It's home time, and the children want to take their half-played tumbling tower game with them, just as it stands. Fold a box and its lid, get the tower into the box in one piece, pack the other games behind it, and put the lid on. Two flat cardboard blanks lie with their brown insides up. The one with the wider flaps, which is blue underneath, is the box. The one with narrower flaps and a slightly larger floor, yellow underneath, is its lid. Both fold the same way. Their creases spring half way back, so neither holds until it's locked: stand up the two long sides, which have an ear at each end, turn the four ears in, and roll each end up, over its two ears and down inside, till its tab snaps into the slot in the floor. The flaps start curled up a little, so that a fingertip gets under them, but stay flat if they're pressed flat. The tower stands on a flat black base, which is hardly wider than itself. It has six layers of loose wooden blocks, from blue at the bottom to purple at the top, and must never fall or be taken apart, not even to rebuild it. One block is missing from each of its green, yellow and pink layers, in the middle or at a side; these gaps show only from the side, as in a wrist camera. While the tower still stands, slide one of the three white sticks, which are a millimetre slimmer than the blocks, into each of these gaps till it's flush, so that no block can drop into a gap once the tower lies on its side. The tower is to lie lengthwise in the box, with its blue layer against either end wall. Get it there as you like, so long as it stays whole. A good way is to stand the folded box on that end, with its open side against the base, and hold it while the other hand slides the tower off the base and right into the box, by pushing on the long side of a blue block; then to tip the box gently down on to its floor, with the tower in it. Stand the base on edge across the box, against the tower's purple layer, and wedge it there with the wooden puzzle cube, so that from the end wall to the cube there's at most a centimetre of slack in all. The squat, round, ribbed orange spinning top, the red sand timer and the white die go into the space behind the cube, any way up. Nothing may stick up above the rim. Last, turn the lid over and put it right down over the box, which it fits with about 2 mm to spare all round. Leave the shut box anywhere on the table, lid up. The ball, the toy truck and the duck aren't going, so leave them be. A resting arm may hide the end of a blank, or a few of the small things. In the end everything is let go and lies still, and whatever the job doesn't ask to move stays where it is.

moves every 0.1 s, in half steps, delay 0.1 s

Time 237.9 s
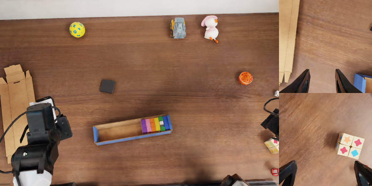C568 R614697292520596522566503425078 L431687298479581555594502533036

R559524461487548505500 L458438512519524506500
R538526479493530501500 L481450513515522505500
R525528493497516497500 L500460515512520503500
R513520499499508497500 L512468518511516500500
